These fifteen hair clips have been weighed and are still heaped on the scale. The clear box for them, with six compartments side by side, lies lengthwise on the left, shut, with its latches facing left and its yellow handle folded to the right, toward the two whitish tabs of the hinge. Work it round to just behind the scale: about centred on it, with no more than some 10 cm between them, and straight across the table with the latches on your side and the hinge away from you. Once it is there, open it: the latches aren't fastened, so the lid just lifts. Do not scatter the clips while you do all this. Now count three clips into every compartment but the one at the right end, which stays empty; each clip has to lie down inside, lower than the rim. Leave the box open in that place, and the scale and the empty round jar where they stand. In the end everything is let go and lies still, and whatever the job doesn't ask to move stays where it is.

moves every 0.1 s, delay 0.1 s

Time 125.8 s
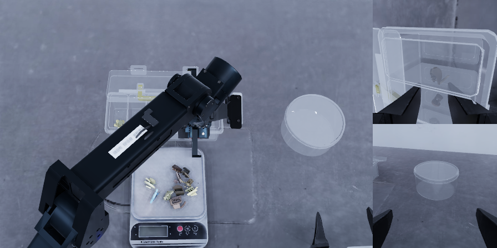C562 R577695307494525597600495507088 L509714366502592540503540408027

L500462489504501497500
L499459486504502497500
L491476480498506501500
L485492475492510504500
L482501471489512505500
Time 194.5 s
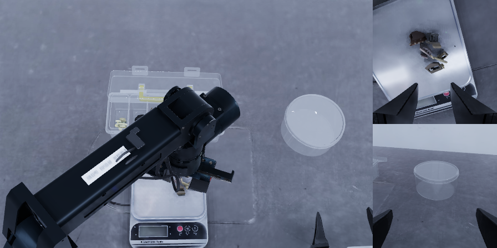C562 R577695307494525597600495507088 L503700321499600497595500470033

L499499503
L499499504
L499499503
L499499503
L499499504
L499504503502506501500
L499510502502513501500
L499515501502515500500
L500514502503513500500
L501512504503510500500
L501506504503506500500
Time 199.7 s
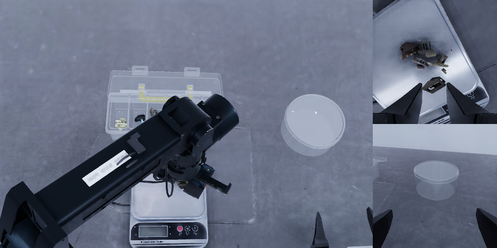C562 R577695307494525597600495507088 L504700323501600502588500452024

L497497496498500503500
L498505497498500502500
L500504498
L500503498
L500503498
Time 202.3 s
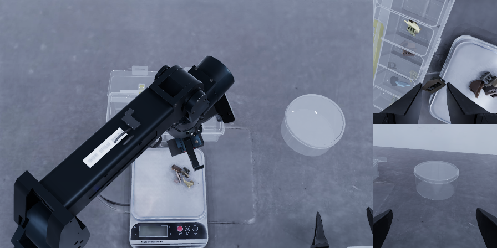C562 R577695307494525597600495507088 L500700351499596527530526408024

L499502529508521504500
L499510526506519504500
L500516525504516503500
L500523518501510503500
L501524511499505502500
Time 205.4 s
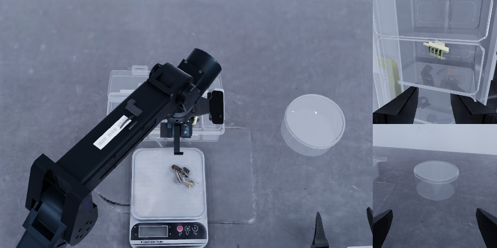C562 R577695307494525597600495507088 L500714366501595531503531405031

L500486495501500499500
L501473491502500498500
L503462487503502498500
L504459484503503498500
L503476478498509500500
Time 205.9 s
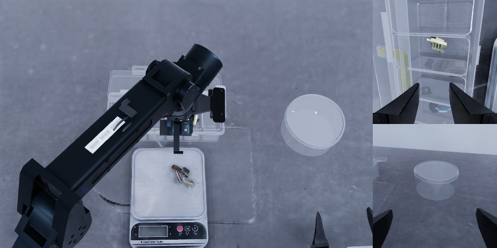C562 R577695307494525597600495507088 L501702362504594534501534406030

L504491473494514503500
L505500470491517504500
L506500468491518504500
L506497468492519504500
L506497469492519504500
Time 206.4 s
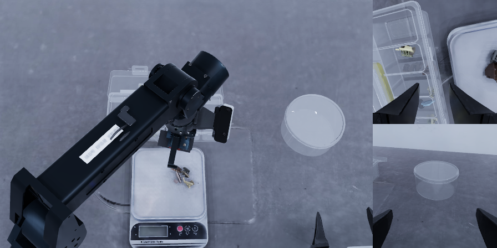C562 R577695307494525597600495507088 L503701351505597523479524405030

L505498469491518504500
L505498469491518504500
L503497480494512502500
L503498481495511502500
L502498482495511502500
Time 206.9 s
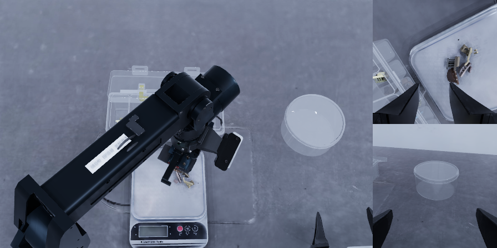C562 R577695307494525597600495507088 L506700340504599511456512411030

L503498480494511503500
L502498486496507501500
L501500488496506501500
L501501489496506502500
L502499488497506502500
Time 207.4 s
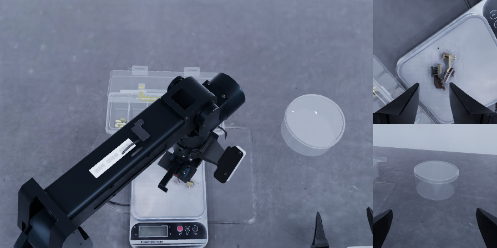C562 R577695307494525597600495507088 L507699334503600505444505417030

L501501488496506502500
L501501489496506501500
L500501489496506501500
L501501489497505501500
L500501492497503501500
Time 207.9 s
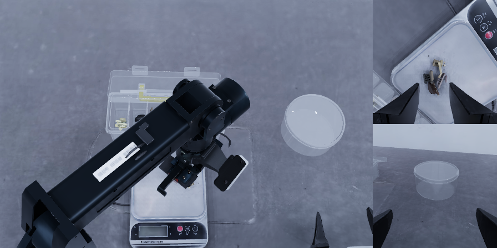C562 R577695307494525597600495507088 L508700330501600501437501422030

L500500495
L499499497
L499501497
L499501497
L499501497
L499501497
L499501497
L499501497
L499501497
L499501498
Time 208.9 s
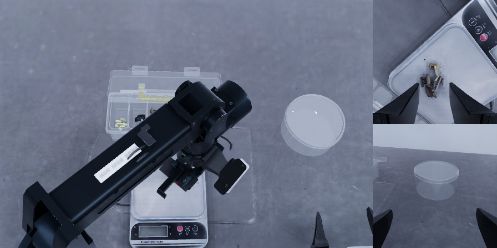C562 R577695307494525597600495507088 L508700329501600500437500423030

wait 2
L500509499
L500516499
L502516501500500500500
L503507502
L503506501
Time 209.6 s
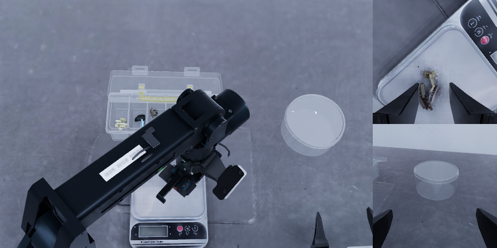C562 R577695307494525597600495507088 L508706328499600498436497423030

L502507501
L502505501
L502505501
L502504501
L502504501
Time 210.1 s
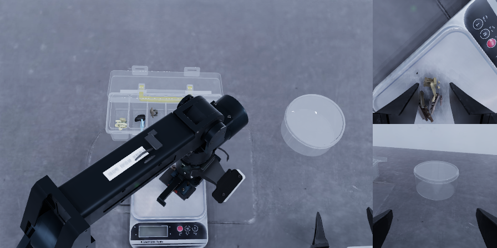C562 R577695307494525597600495507088 L508711328498600497436497423030

L502503501
L502500501
L502497501
L502496501
L502496501
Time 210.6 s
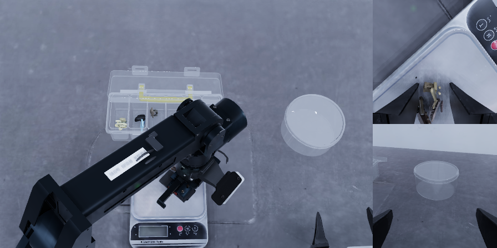C562 R577695307494525597600495507088 L508712328499600498436497423030

L502496501
L502496501
L502496501
L502496501
L501497501
L501498500
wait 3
L500499500501500500495
L500500500500500500495
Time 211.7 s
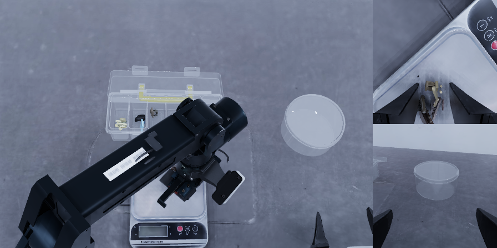C562 R577695307494525597600495507088 L508711328500600499436499423028

L500500500500500500492
L499501500500500500492
L499501500500500500492
L499501501500500500492
L500501501500500500492
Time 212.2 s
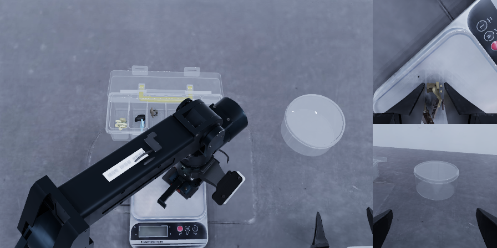C562 R577695307494525597600495507088 L508711328500600499436499423018

L500501500500500500495
L499501501500500500495
L499492501500500500506
L499483500
L498473500
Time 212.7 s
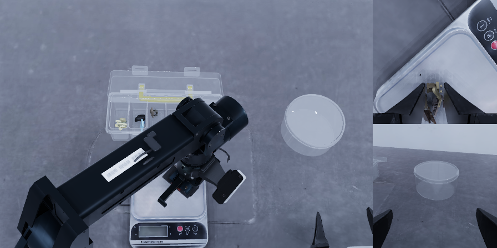C562 R577695307494525597600495507088 L509708329501600500436501423018

L497469498
L496483497
L495499496498500503500
L497506498
L499505499
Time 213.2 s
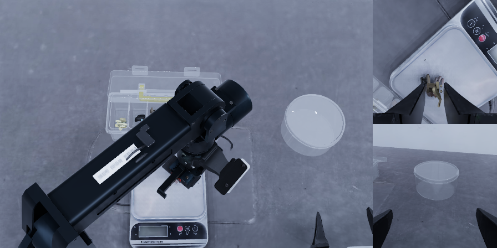C562 R577695307494525597600495507088 L508698328501600500436501423018

L499505500
L499505500
L499505500
L499505500
L499505500
L499505500
L499505500
L499504500
L499502501
hold
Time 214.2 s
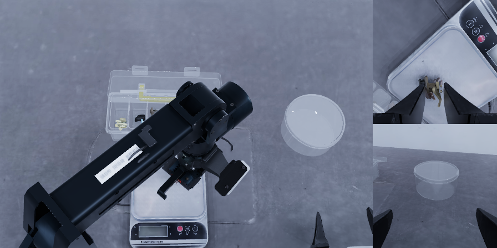C562 R577695307494525597600495507088 L508699328500600499436500423018

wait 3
L494500512502493498500
L489500523503486496500
L486499531504481494500
L484496534505480493500
L486496533505480493500
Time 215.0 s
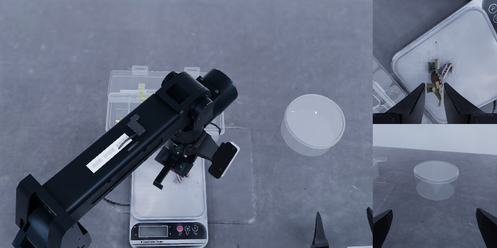C562 R577695307494525597600495507088 L502701339504600504453506412018

L488496530505480493500
L488497531505480493500
L487497532505480493500
L487497532505480493500
L488498533505480493500
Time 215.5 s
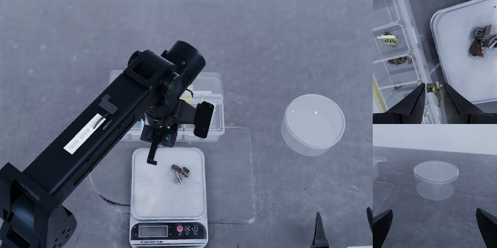C562 R577695307494525597600495507088 L495701351509599513481514403018

L490505530503483494500
L492511526502486495500
L496509516501492497500
L501511508500496498500
L504514504
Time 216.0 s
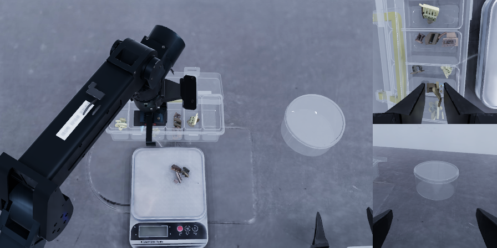C562 R577695307494525597600495507088 L490704362510598518503518402018

L503516504499499499500
L503511503
L502508502
L502507503500500499500
L502507502
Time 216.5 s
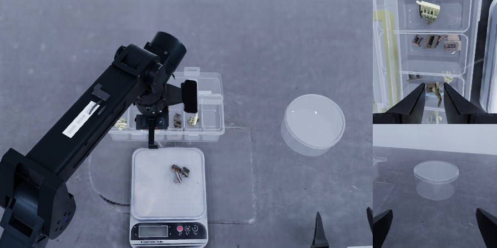C562 R577695307494525597600495507088 L490711363510598517503517401018

L502507503
L502508503
L502509502499500500500
L502507502
L501504501
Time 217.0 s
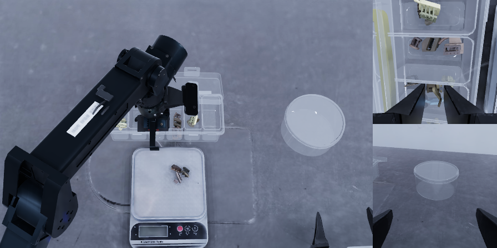C562 R577695307494525597600495507088 L491714363509598516503516401018

hold
hold
hold
L501499501500500499514
L501499501500500499506
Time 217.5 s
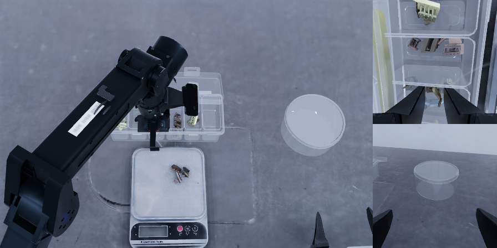C562 R577695307494525597600495507088 L491714363509598516503515401020

L500499500
L500499500
L500483499502500498500
L501467497504500497500
L504459490504499497500
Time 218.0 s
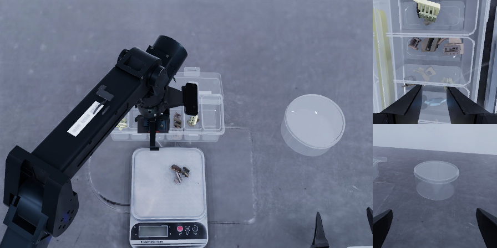C562 R577695307494525597600495507088 L491710363510598517503517401024

L508460483502498498500
L513477473497496500500
L515491467495494502500
L516497466494493502500
L516497467494492502500
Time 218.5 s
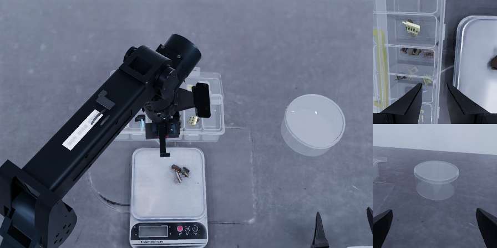C562 R577695307494525597600495507088 L497701351509599514508513401024

L508496480496494501500
L506496483497495501500
L507495482497495501500
L509495481497495501500
L507495486498497501500
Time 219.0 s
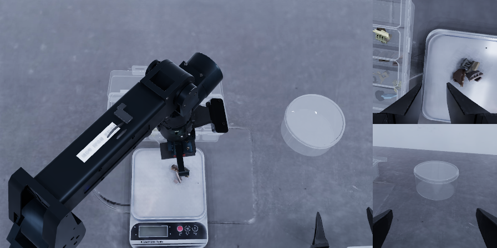C562 R577695307494525597600495507088 L502701341506600508516507402024

L504496490499497501500
L504497491498497501500
L505498490
L504499491498498501500
L503500492
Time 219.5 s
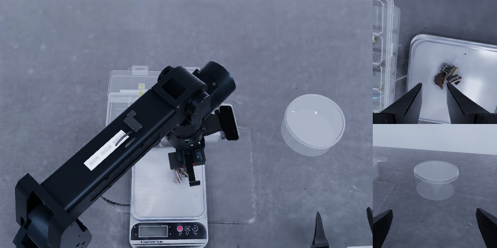C562 R577695307494525597600495507088 L504700337504600506519505402024

L503500492498498500500
L504500492
L504499492499498500500
L502498495
L501497497
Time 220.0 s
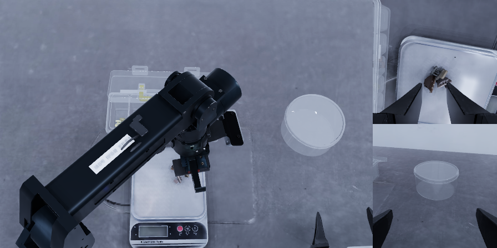C562 R577695307494525597600495507088 L506701334504600504521503402024

L499497499
L499497499
L499497499
L499497499
L500497499
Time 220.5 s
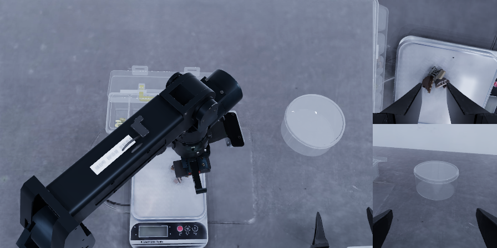C562 R577695307494525597600495507088 L506701334503600504521503402024

L500496500
L500496500
L500496500
L500496500
L500496500
L500496500
L500505498500498500511
L500513497499496500511
L502515498499495500506
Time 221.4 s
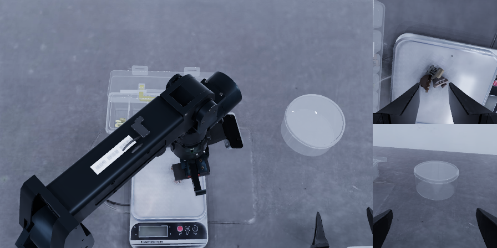C562 R577695307494525597600495507088 L505704333501600502523501403034

L503507500501496499500
L503505500
L502505500
L502504501
L501503501
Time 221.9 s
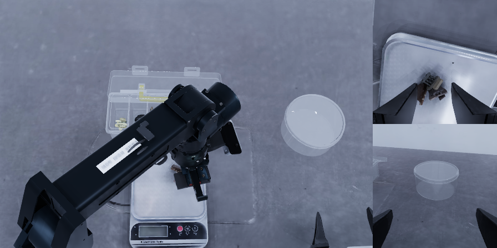C562 R577695307494525597600495507088 L505709332501600501527501404034

L501503501
L501503501
L501502501
hold
L501497501
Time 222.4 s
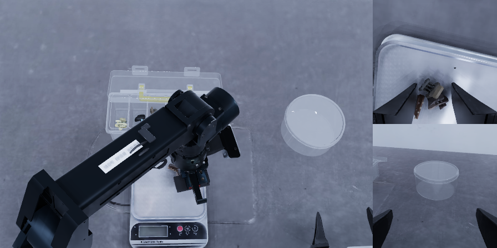C562 R577695307494525597600495507088 L505713332501600501527501404034

L501496501
L501496500
L501496500
L501496500
L501496500
L501496500
L500497501
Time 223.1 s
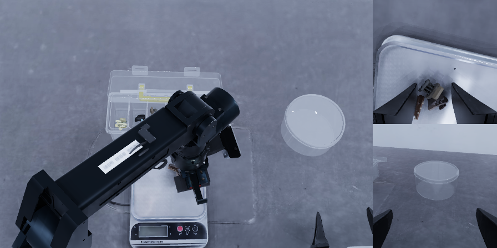C562 R577695307494525597600495507088 L505712332502600502527501404034

L500497501
L500497501
L500497501
L500497501
L500497501
L500498501
L500498501
L500498501
L500498501
L500498501
L500498501500500500495
L500499500500500500495
L499500500500500500492
L499501499500500500492
L499500500500500500492
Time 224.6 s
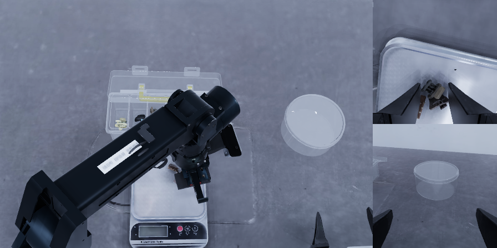C562 R577695307494525597600495507088 L506711332502600502527502404026

L499499500500500500492
L499499500500500500492
L500499500500500500495
L500499500500500500495
L500490500500500500506
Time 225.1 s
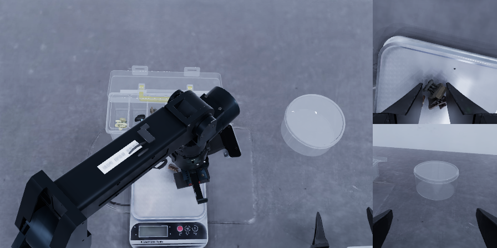C562 R577695307494525597600495507088 L506711332502600502527502404023

L500482501
L499474499500500500500
L497471497500500500500
L497483497
L497497498
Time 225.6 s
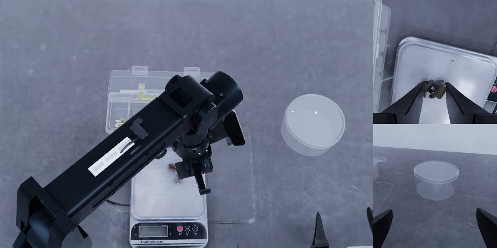C562 R577695307494525597600495507088 L506699333505600505527504404023

L498503498
L499503499
L499503499
L499503499
L499503499
L500503499
L499503499
L499503499
L500503499
L500503499
L500503499
L491503509500502500500
L483503519502505500500
L478502525503507499500
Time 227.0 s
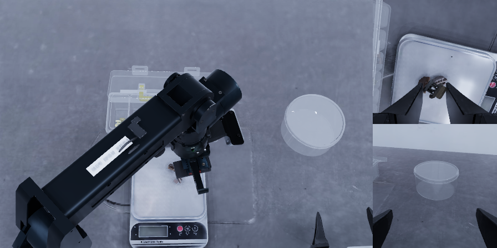C562 R577695307494525597600495507088 L504700335504600504525503403023

L476499529504508498500
L477498529505508498500
L479499526504509498500
L479499526504509498500
L479499526504508497500
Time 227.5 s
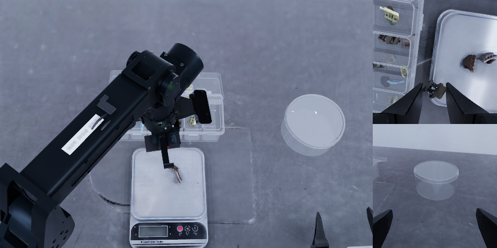C562 R577695307494525597600495507088 L491701349507599509515508402023

L479499526504508497500
L479499526504509498500
L482505524503508498500
L486513522501507499500
L494512513499505499500
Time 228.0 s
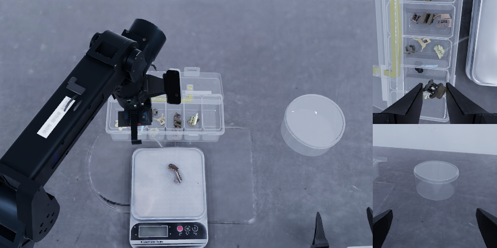C562 R577695307494525597600495507088 L482701360511599513507513401023

L499515505499503500500
L503516500498502500500
L503518500
L502512500
L502511500
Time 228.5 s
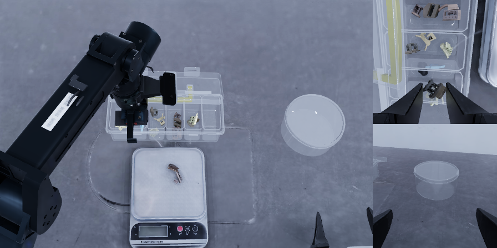C562 R577695307494525597600495507088 L481708362510599511504511401023

L502510501499501500500
L502510500
L502510500
L502510500498501500500
L502510500
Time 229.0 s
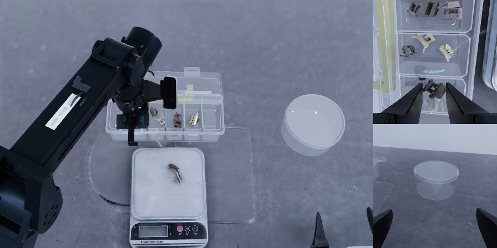C562 R577695307494525597600495507088 L481712363510599511504510401023

L501509498
L501506498
L502503499
L502501500
hold
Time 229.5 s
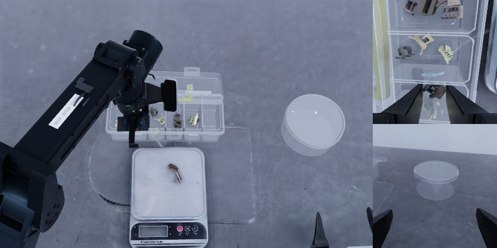C562 R577695307494525597600495507088 L481714363509599510504509401023

L502501499
L502501499
L502501500
hold
L502501499
L501502499
L501502499
L501502499
L501502499
L502501499499501500514
L501501499499501500506
hold
L500500498
L500485498501500499500
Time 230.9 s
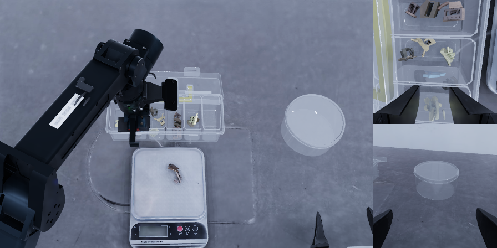C562 R577695307494525597600495507088 L482714363510599510503510401029

L501470498502500498500
L503461494504503498500
L504461489504506498500
L509477483502513501500
L511491480500519503500
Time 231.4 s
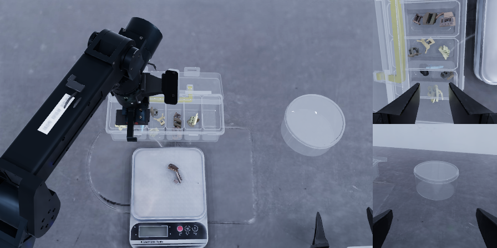C562 R577695307494525597600495507088 L483701361513598514499514401029

L512499479499522504500
L511499480498522504500
L511497480499521504500
L511496479499522504500
L511497479499522504500
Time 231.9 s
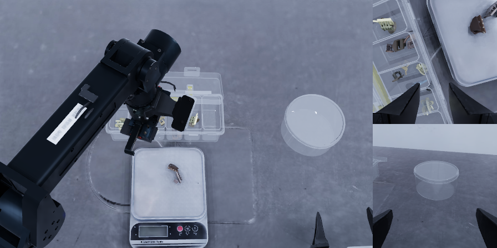C562 R577695307494525597600495507088 L490701351511599507462511408029

L510498480499522504500
L509498480499522505500
L509497479499522505500
L509497479499521505500
L510497480500521504500
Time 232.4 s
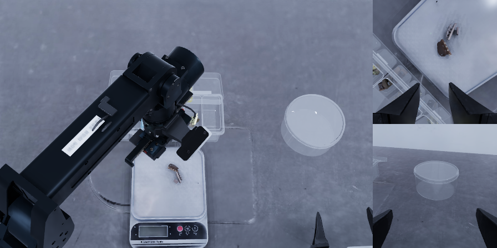C562 R577695307494525597600495507088 L497701342507600501433505426029

L505497488500514503500
L503497489500512503500
L503497488500513503500
L505498487499514503500
L502497491499509502500
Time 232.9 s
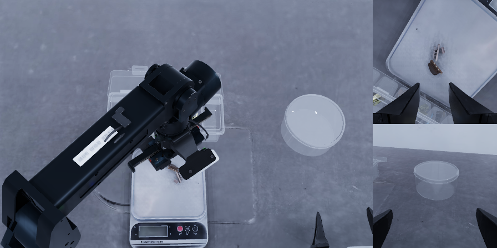C562 R577695307494525597600495507088 L501700336504600500417503444029

L500498493499506502500
L500500493499506503500
L502500492500508503500
L502500492500508503500
L501501492499508503500
